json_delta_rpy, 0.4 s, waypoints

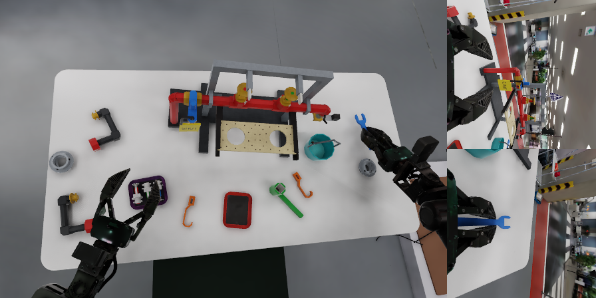R 561 -464 42, 85 14 -51, 17 -99 0, 14. L 419 268 180, 90 -43 -10, -44 -90 -1, 65. Camera 306 191 850, 24 -17 -95, -7 -98 16

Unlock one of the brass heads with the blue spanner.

{"right": {"position": {"x": -72.2, "y": 31.1, "z": 83.6}, "rotation": {"roll": -19.0, "pitch": -12.2, "yaw": 0.2}, "grip": 0.00}, "left": {"rotation": {"roll": 0.1, "pitch": 0.0, "yaw": 0.0}, "grip": 0.69}}
